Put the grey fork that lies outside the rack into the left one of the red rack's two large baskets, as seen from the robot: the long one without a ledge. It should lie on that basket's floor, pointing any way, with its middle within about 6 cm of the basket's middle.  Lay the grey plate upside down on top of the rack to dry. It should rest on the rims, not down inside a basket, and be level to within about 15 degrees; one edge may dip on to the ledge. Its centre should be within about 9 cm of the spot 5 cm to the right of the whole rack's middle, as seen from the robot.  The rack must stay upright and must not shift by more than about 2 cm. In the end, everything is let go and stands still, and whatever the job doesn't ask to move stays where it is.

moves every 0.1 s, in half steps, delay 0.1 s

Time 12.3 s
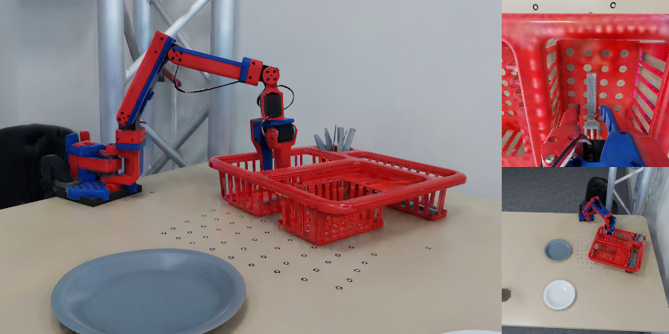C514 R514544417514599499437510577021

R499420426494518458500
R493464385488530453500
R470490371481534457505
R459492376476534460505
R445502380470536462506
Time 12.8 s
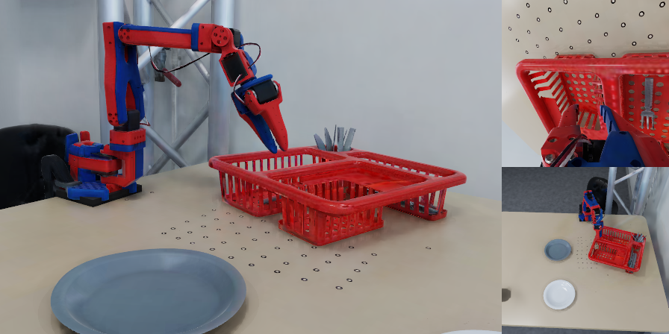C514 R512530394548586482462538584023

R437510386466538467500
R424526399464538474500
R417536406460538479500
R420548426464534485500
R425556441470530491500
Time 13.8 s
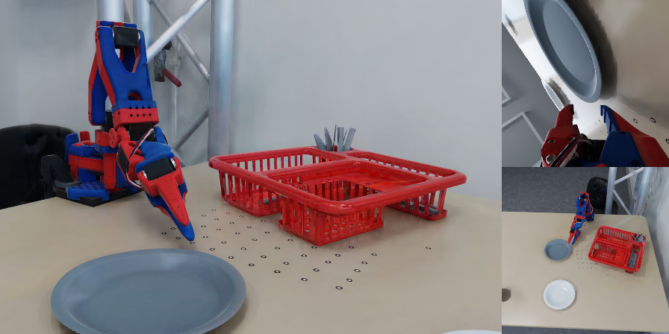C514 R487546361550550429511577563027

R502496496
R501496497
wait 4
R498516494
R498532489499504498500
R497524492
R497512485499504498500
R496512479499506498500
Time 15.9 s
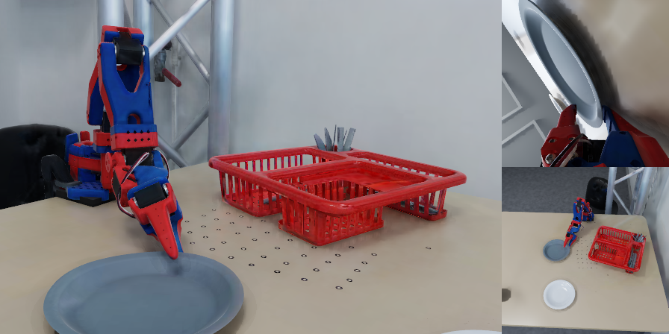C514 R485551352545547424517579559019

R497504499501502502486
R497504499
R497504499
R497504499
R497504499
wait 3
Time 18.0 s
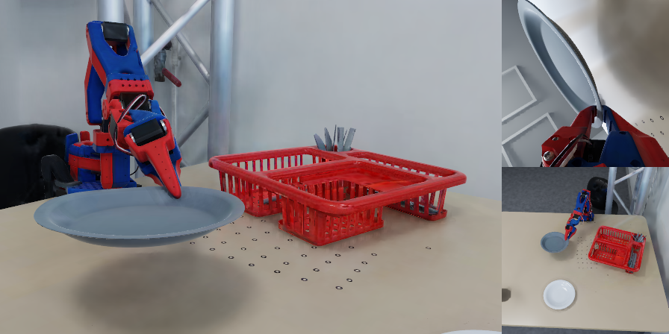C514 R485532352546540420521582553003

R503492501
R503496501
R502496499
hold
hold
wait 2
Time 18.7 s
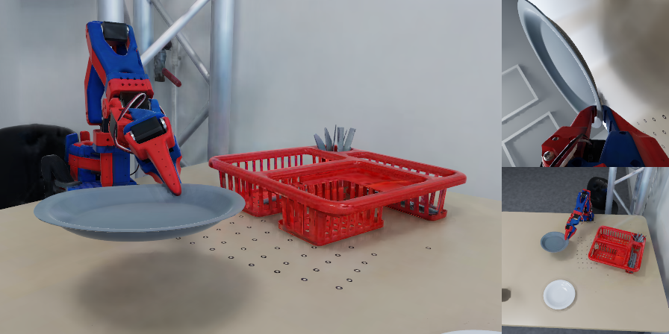C514 R485531352546539420522582552003

hold
R512496504490488514498
R524492508479478526498
R538488514466468539498
R547486517459462546498
R550484517457460547498
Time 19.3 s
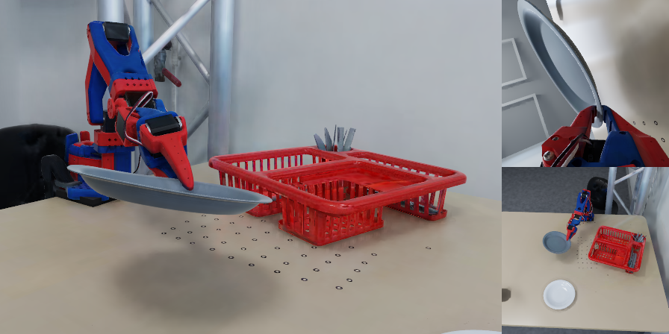C514 R489529354552535422494593538003

R548484519454462547498
R548486521452462544498
R547488524452464544498
R547486524449464543498
R548486526446466542498
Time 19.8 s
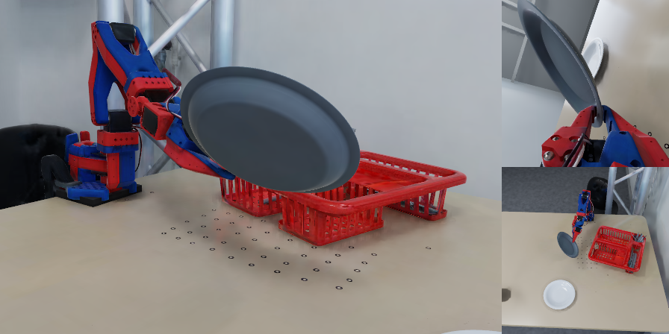C514 R501525360565527429450586487003

R546490530447466540498
R547490531445468536498
R545490532442468536498
R544492534442470536498
R542494535442470531498
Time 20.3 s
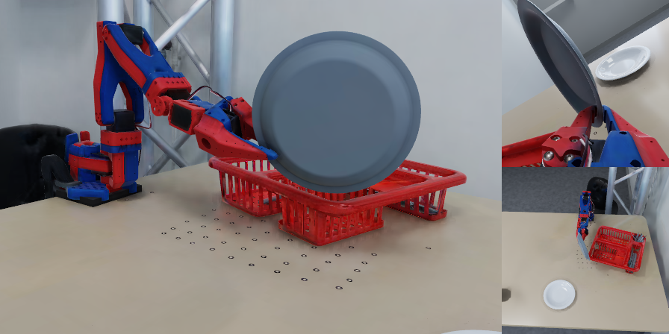C514 R513522368577519439437543435003

R541496537440472530498
R541496540440472530498
R539494541438474526498
R537494542437474525498
R536496543438476522498
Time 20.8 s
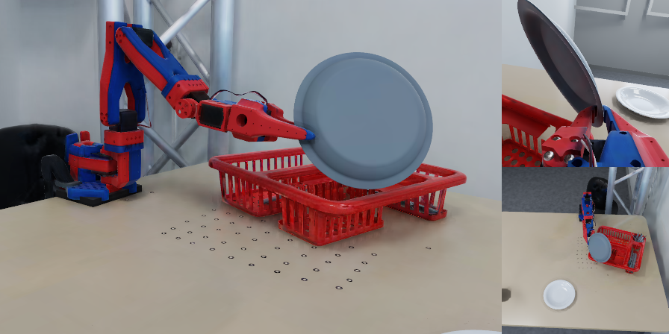C514 R522521378587510452454482413003

R535494546437476520498
R532494546437478517498
R531496547438480515498
R532500548437480513498
R526512543443482511498
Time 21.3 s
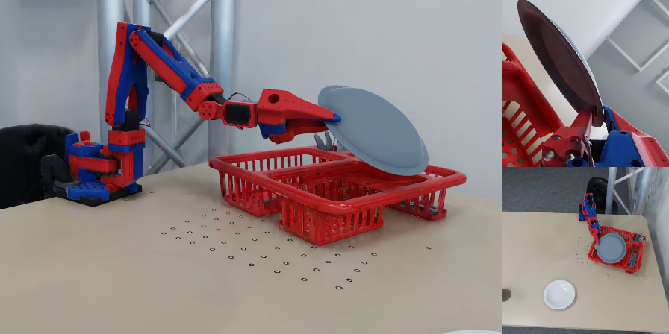C514 R531520389594502467478429433003

R522520541448486508498
R516528528466490506498
R510528519481494503498
R505516508491498501498
R503508505
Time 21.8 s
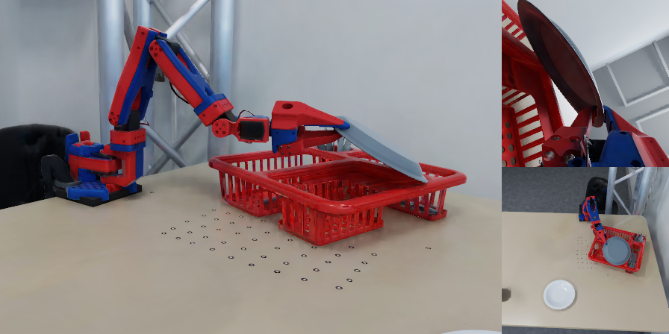C514 R534524396597497477487410459003

R502506503
R502506503
R502506503
R502506503
R501506502
R500506500
R500504500
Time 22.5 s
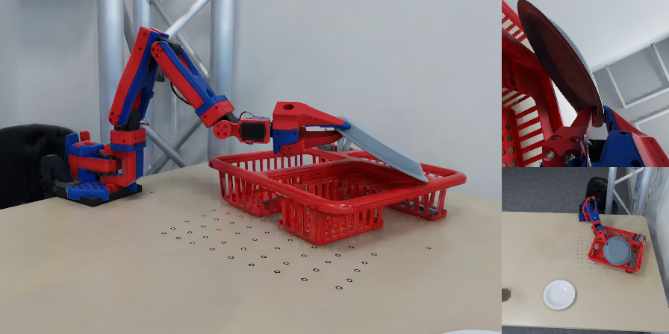C514 R535524397597497477487410459003

R500510500498500501498
R500516500498500504498
R499524498503500515514
R497528495507502524507
R495528492509504528510
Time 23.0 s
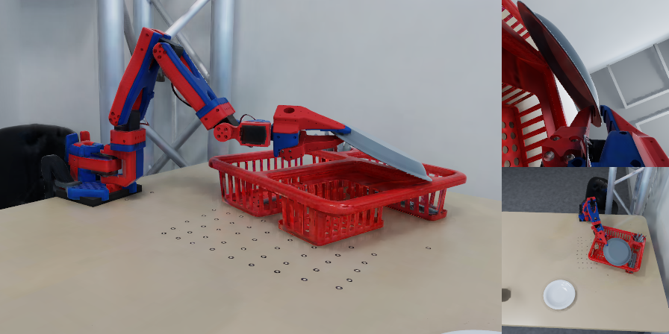C514 R535527397597501477492409459007

R496520491508504523500
R496512491507504522511
R496512491508504523508
R498512489510504522512
R497510488509506521508
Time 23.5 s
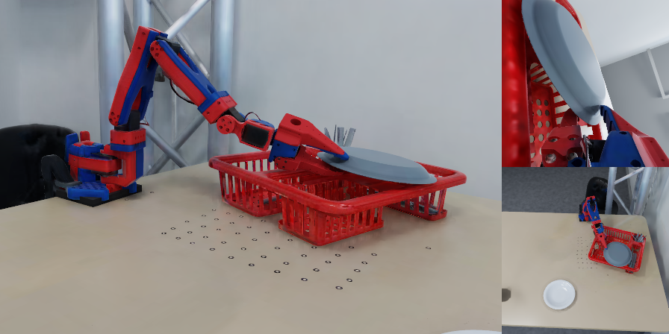C514 R534535397593529478516413454022

R497510488509506521512
R497512488509506521508
R489496491506506513505
R480486492504506507500
R471478493503506505500
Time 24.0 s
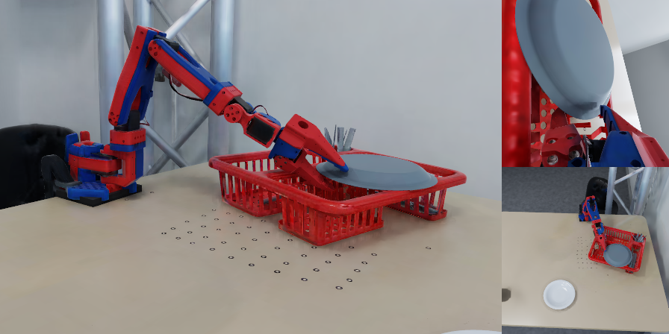C514 R533537395587544477528419449034

R461480492504508509500
R466460496503506505500
R471442500
R466420503503504501515
R463404505502504499515
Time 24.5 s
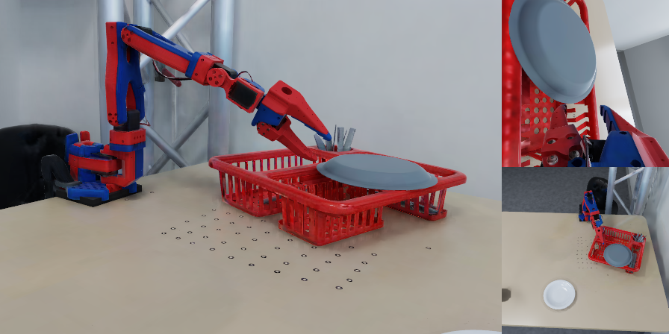C514 R525527396584549476531421448037

R478434500499504496510
R492476496
R497500495
R497498495
R497498495
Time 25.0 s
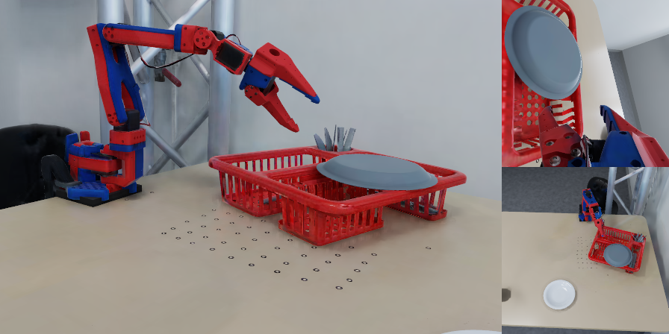C514 R522517397584548476530420448049

R497500495
R498498497
hold
hold
hold
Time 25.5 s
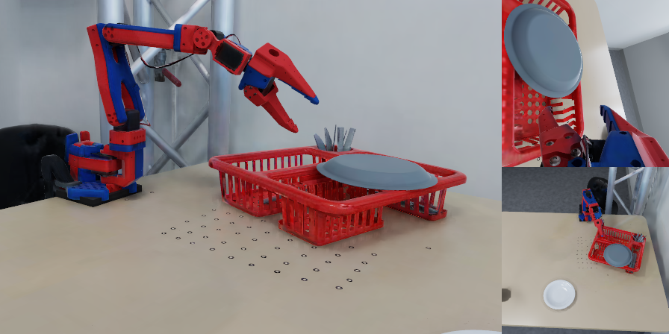C514 R521517396584549475530421447049

hold
hold
hold
hold
hold
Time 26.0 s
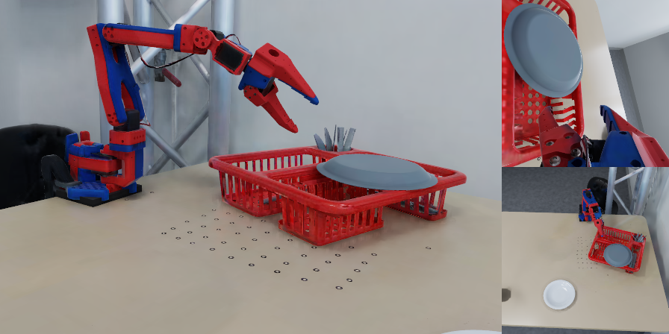C514 R521517396584549475530421447049

hold
hold
hold
hold
hold
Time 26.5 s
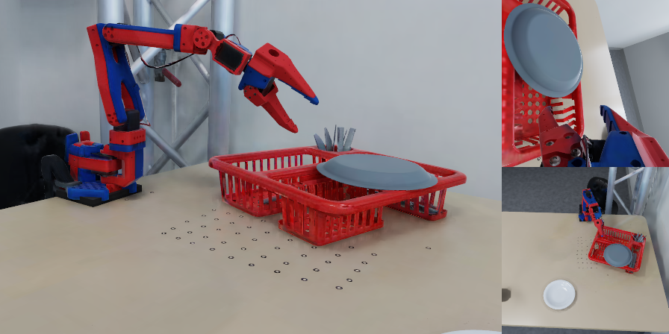C514 R521517396584549475530421447049

done
